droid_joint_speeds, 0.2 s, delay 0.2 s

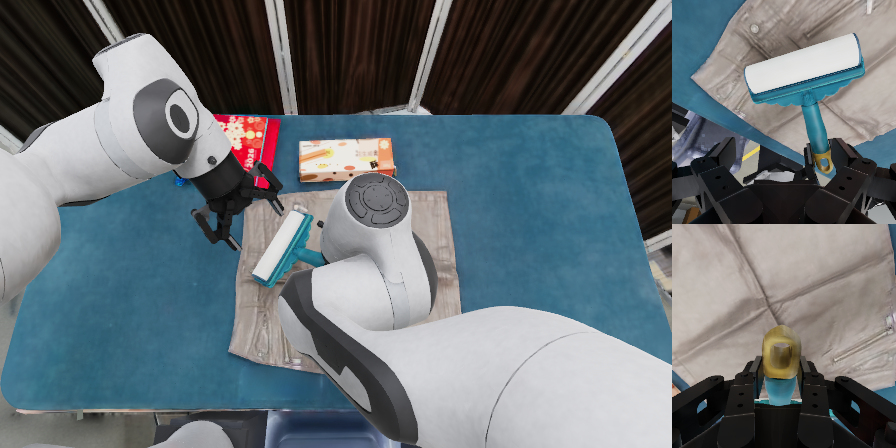R joints 8 -8 30 -154 18 153 90, 352 13 154, 6 14 -99, -92 40 0, 29. L joints -14 -4 12 -136 -24 108 -81, 390 146 223, -36 -39 -85, 72 -69 1, 85. Camera 153 6 858, 37 1 -93, 4 -100 1

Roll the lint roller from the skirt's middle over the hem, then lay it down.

[-0.04, 0.21, -0.16, 0.04, 0.11, 0.05, -0.98, 1.00, 0.12, -0.07, 0.11, 0.13, 0.14, -0.25, 0.08, 0.00]
